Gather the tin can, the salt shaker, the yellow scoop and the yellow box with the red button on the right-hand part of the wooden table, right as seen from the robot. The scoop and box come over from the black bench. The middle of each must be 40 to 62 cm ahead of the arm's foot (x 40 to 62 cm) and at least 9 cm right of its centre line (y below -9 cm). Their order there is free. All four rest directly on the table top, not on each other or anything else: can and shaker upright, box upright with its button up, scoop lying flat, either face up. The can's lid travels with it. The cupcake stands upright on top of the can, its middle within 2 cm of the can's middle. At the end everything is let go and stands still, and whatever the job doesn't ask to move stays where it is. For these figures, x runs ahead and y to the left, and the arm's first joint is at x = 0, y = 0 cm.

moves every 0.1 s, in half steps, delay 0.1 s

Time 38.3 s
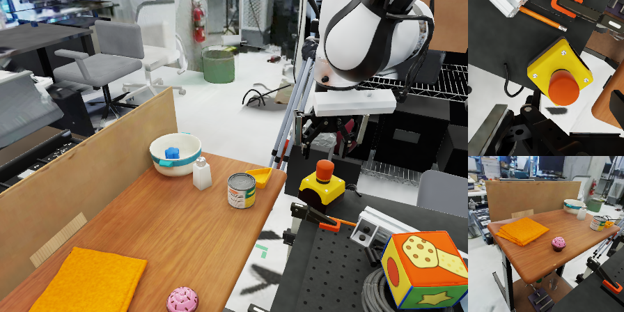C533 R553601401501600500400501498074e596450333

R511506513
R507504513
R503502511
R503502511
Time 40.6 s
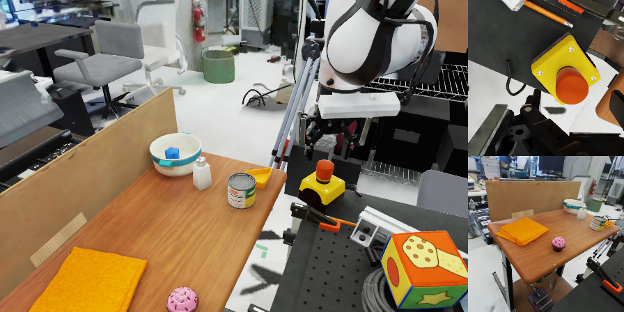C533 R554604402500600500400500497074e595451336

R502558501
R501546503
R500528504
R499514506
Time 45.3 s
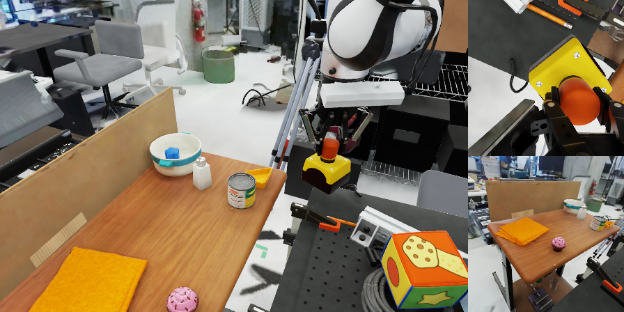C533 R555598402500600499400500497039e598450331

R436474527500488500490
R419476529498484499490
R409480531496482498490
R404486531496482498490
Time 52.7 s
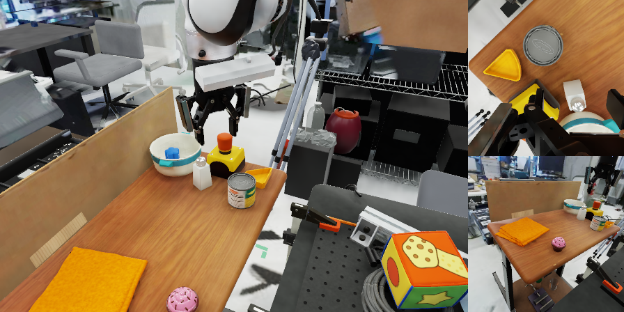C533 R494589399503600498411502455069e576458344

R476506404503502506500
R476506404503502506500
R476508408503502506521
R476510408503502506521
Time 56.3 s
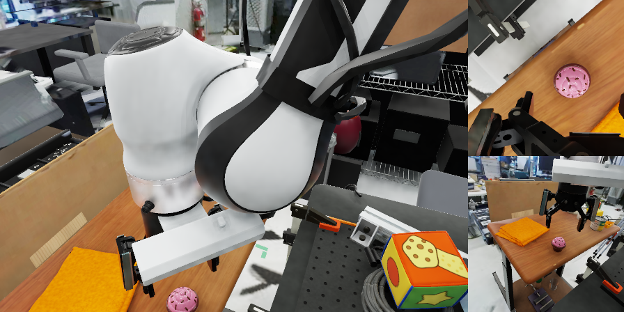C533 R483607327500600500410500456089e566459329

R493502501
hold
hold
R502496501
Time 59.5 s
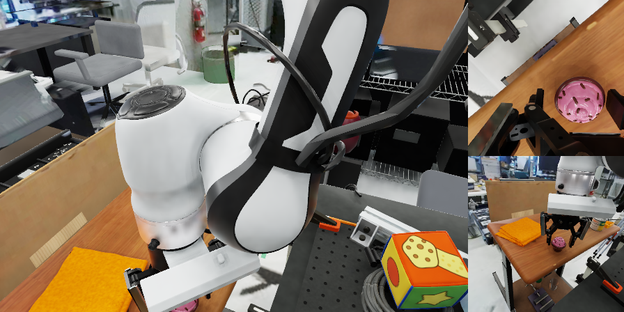C533 R483622328500600501410500456063e556467332

R494506499498500499460
R498504499500500500460
R503490499498500499460
R505476498498500499460
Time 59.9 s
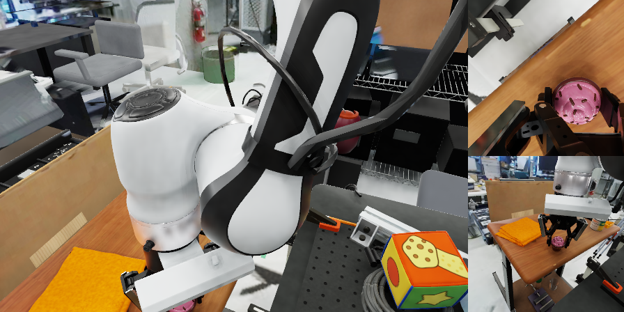C533 R481623328500600500410500456052e555468332

R505450498
R505426498
R512414499
R517410502
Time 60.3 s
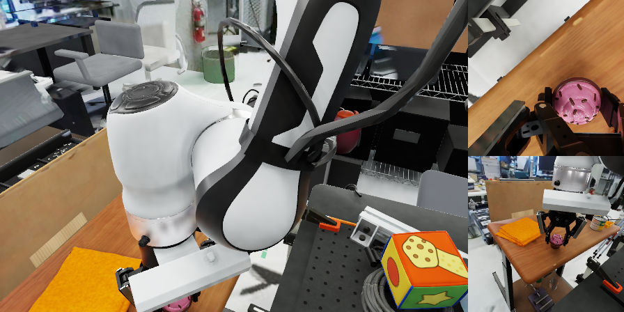C533 R479620327499600500410499457052e556466332

R523430503
R529452502
R531472501500496496490
R534484500498498495490
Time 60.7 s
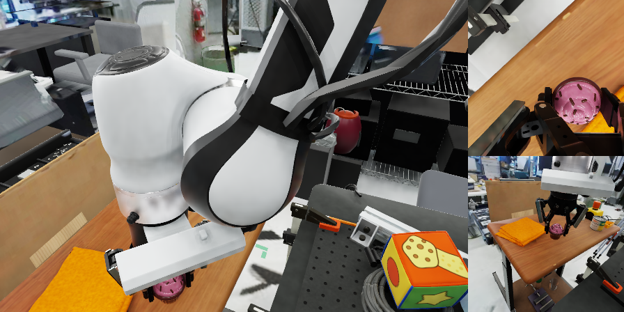C533 R478612328498600500410498457052e561463331

R527486501
R518488500
R508490502
R503494499
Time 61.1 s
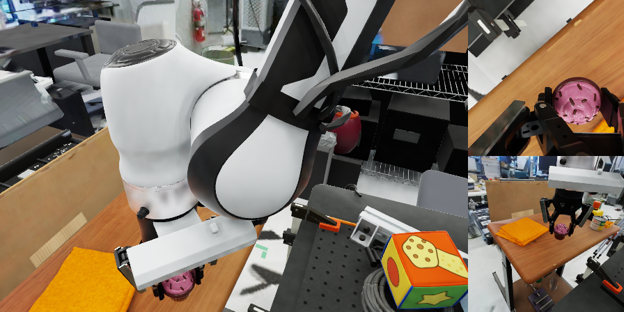C533 R482610328500600500410500457052e563461330

hold
R496502498
R496504500
R496504500
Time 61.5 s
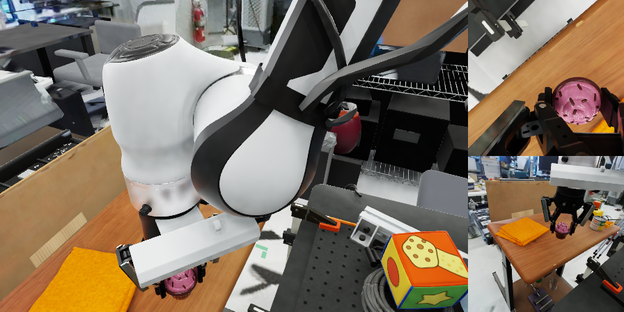C533 R482609327500600500410500457052e565460330

R496504500
R496504500
R496504500
R496504500
R496504500
R496504500
R496504500
R496504500
R494502499
R493500501
R495500502
hold
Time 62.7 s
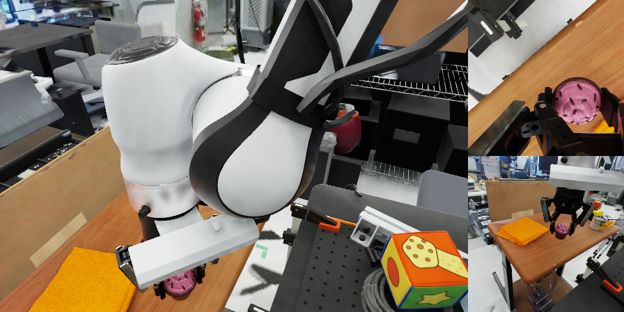C533 R482610327500600499410500457052e564461330

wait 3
R507488517
R512476533
R523468560
R532460580
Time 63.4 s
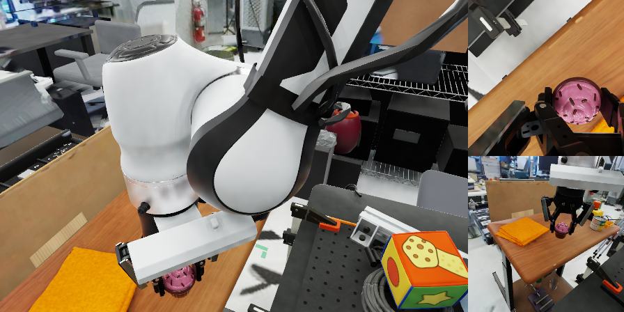C533 R482609329500600499409500458052e565460331

R540458587
R550460590
R554464585
R559466585
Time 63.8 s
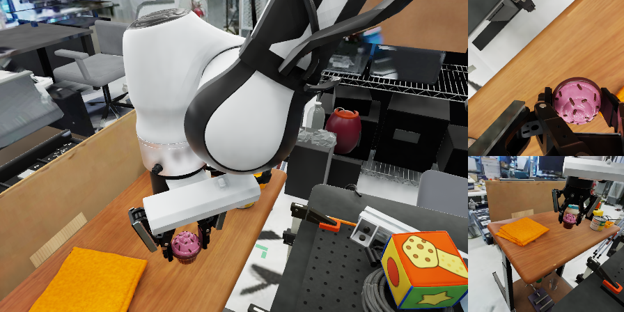C533 R484605343500600499409499458052e568459333

R550472563
R549474565
R550476567
R553476575
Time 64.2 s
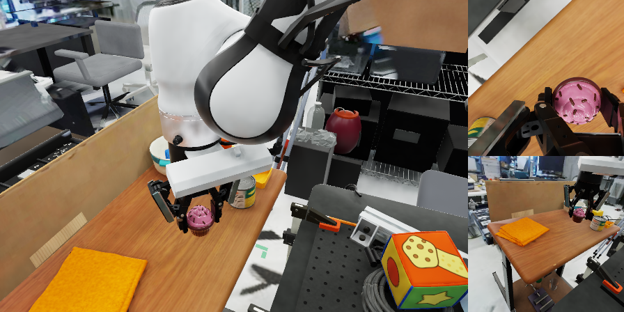C533 R488603354500600499409499458052e572457334

R547478561
R547480566
R549480566
R550480576
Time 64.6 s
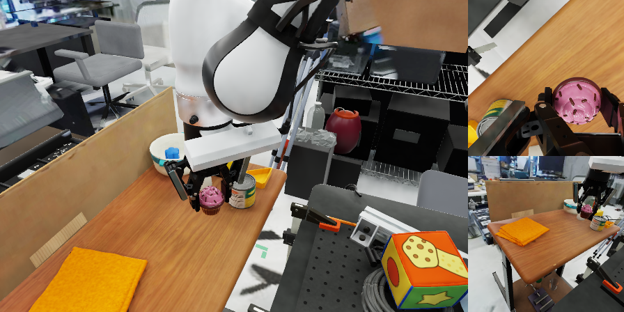C533 R493601366500600499409499458052e575456336

R544482562
R543484564
R541486567
R543486577
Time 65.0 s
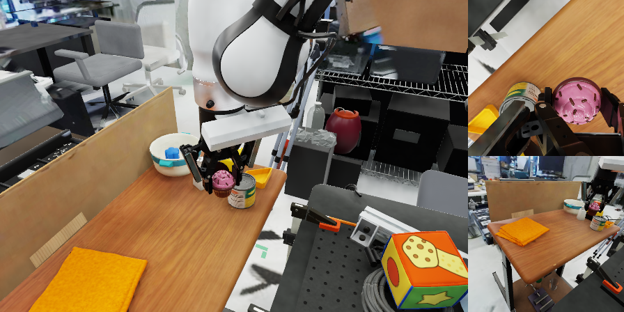C533 R498600377500600500409500458052e577456338

R534486563
R533494565
R529502561
R527508560
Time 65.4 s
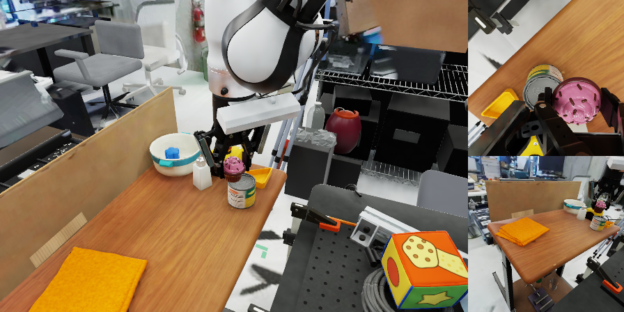C533 R503599387500600500409500458052e578456340

R522510548
R514520534
R507528522
R503532515
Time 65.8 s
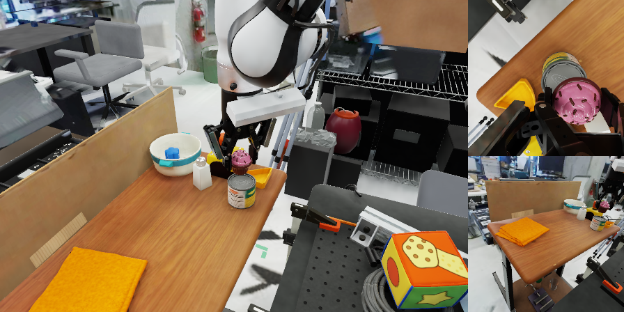C533 R506601394500600500409500458052e578457343

R501530514
R500522513
R498520512504494502490
R496518512504494502490
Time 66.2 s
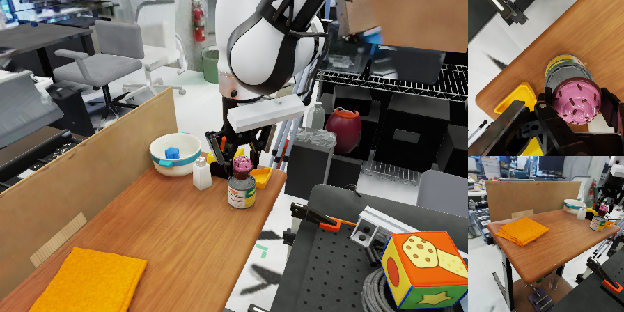C533 R507605395501600498409500458052e576459345

R497518510504494502490
R500518509504496502490
R501518507
R501514507
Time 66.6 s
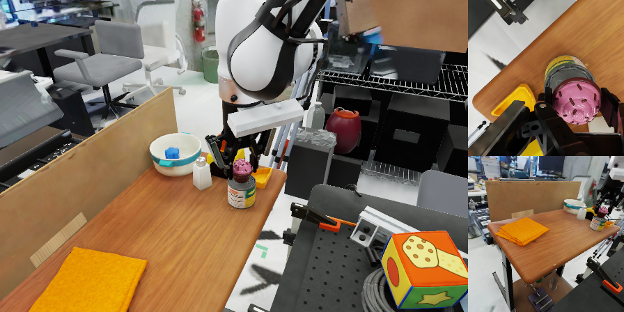C533 R507607395501600498409500458052e575460347

R501508507
R501504507
R499502506504496502490
R499502506504496502490
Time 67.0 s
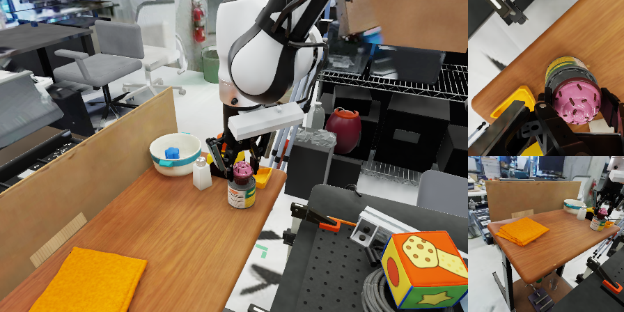C533 R507609395501600498409500458052e574460347

R499502506504496502490
R502502505
R503502504
hold
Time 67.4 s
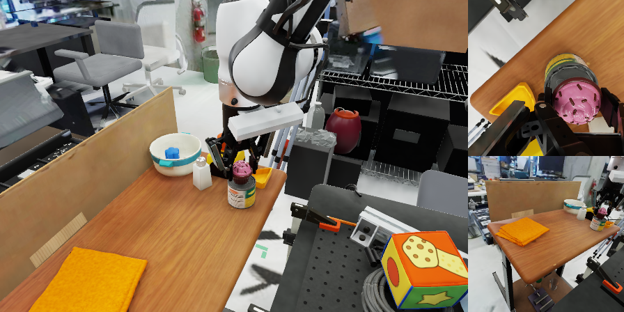C533 R507609396500600500410500457052e574460348

hold
hold
R504500497
R502500496
R502498496
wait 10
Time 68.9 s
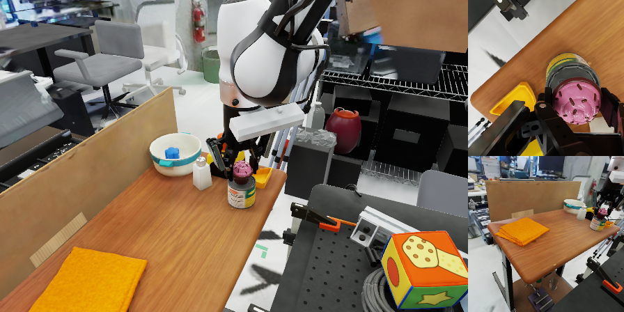C533 R507609396500600500410500456052e574460348

hold
hold
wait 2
R499498502500500500538
R499498502500500500538
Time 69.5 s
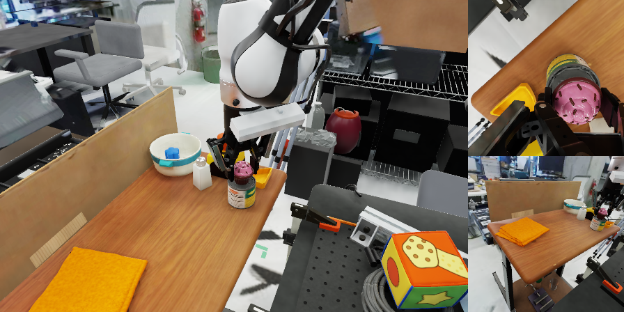C533 R507609396500600500410500456052e575460348

R499500502500500500538
R500500500500500500529
R500500500500500500519
R500502500500500500509
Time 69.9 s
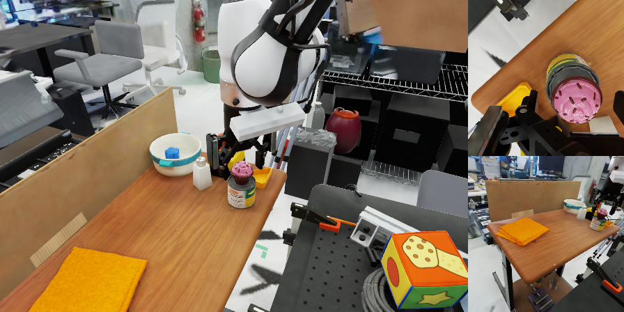C533 R507609396500600500410500456085e575460348

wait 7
R500486500
R500470500
R500440500
R501416498
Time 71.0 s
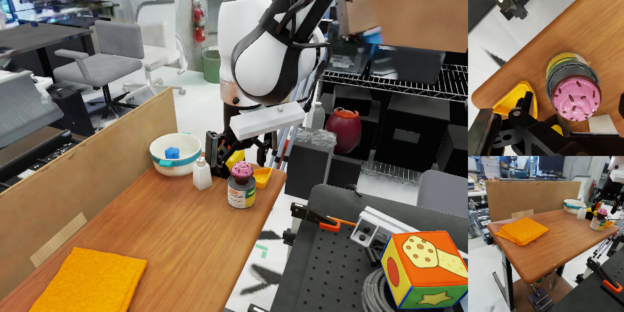C533 R507607397500600501410500456089e576460347

R503400495
R504392493
R505408491
R505424491
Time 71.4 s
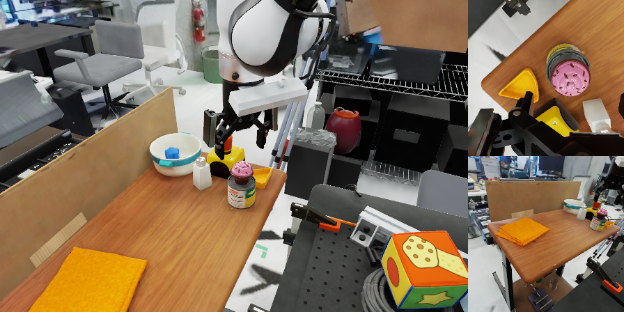C533 R507595397499600502410500456089e581456341

R505454491
R505476491
R502492492
R502498492
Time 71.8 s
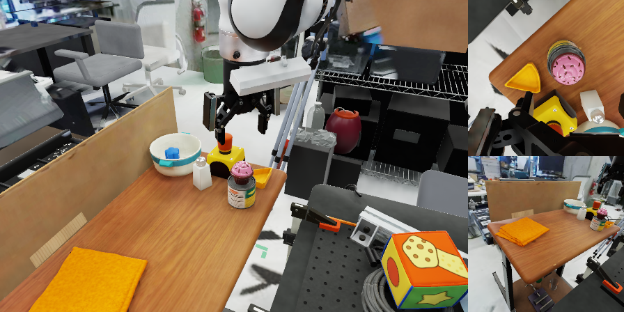C533 R507588397499600502410500456089e585453337

R502498492
R502498492
R499498493
R497496496
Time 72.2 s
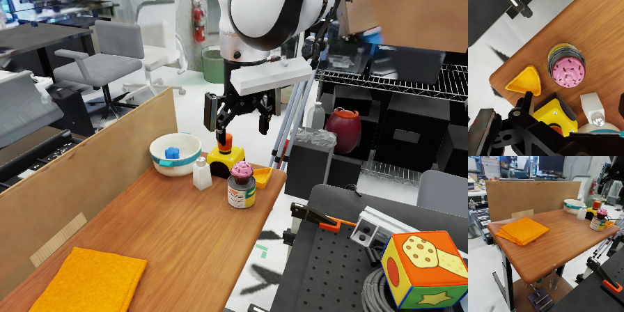C533 R508588396500600501410500456089e585453337

R497496501
R496496503
R495496504
R496496503
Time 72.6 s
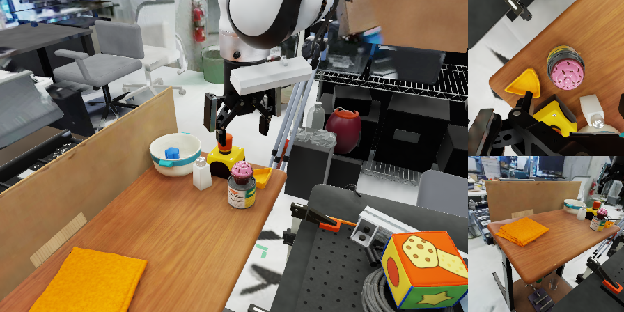C533 R507588396500600500410500456089e585453337

hold
hold
hold
hold
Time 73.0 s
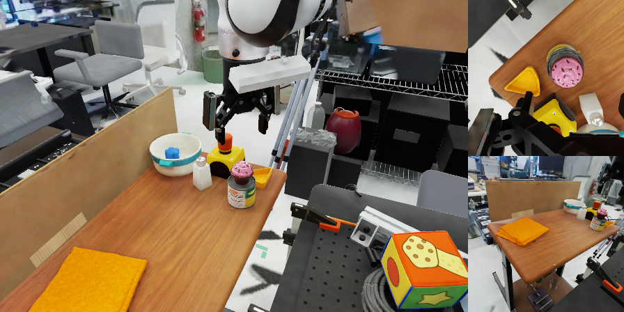C533 R507587396500600500410500456089e585453337

hold
hold
hold
hold
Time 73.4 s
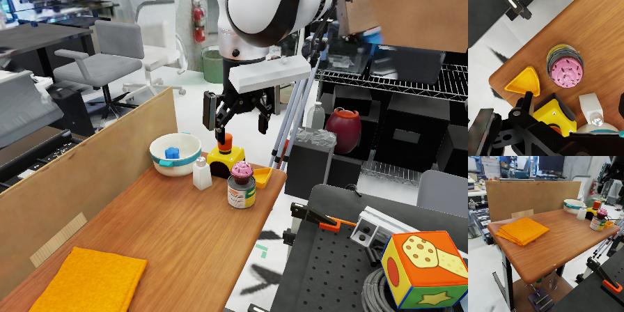C533 R507587396500600500410500456089e585453337

hold
hold
hold
hold
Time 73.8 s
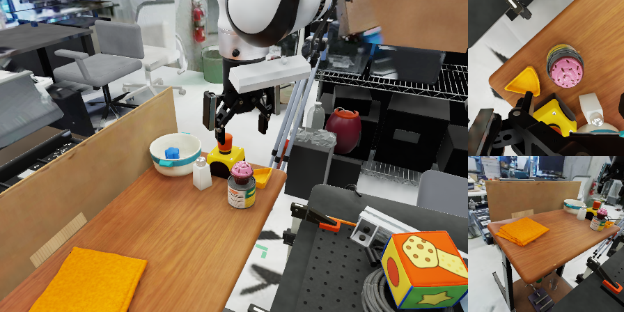C533 R507587396500600500410500456089e585453337

hold
hold
hold
hold
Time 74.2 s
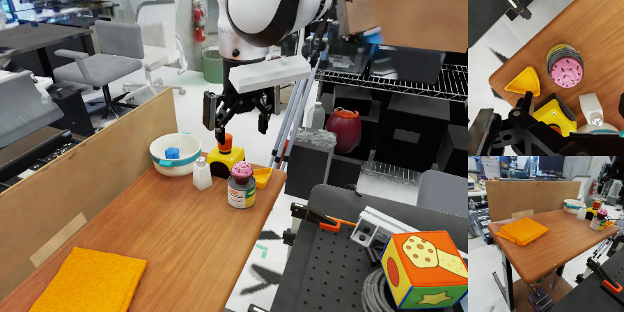C533 R507587396500600500410500456089e585453337

done
